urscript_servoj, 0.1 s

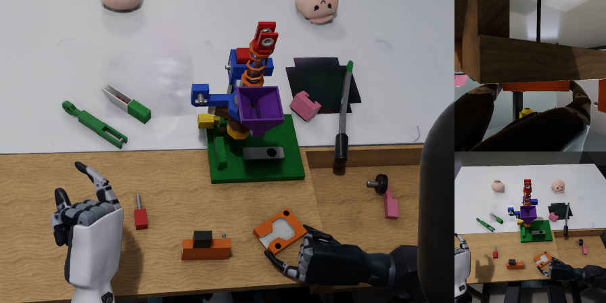R joints -30 -41 70 -4 -121 8 -28, 350 -60 9, 80 47 -38, -51 86 -1, 75, tips -3 80 172, -6 172 183, -16 93 120, -33 96 122, -55 97 120. L joints 8 5 10 -31 137 8 24, 348 289 230, 80 60 4, 38 -56 73, 38, tips -1 107 159, -1 168 168, 8 104 106, 27 105 107, 46 109 110. Camera 3 195 849, 53 -16 -83, -9 -99 13
servoj([-0.5165, -0.7208, 1.2242, -0.0635, -2.1085, 0.1375, -0.4894]) # right
rq_move(34) # right
set_thumb([-0.003, 0.080, 0.172]) # right
set_index([-0.006, 0.172, 0.183]) # right
set_middle([-0.016, 0.093, 0.120]) # right
set_ring([-0.033, 0.096, 0.122]) # right
set_little([-0.055, 0.097, 0.120]) # right
servoj([0.1448, 0.0928, 0.1806, -0.5450, 2.3909, 0.1376, 0.4220]) # left
rq_move(146) # left
set_thumb([-0.001, 0.107, 0.159]) # left
set_index([-0.001, 0.168, 0.168]) # left
set_middle([0.008, 0.104, 0.106]) # left
set_ring([0.027, 0.105, 0.107]) # left
set_little([0.046, 0.109, 0.110]) # left

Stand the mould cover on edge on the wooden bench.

servoj([-0.5144, -0.7193, 1.2248, -0.0619, -2.1145, 0.1350, -0.4905]) # right
rq_move(164) # right
rq_move(135) # left
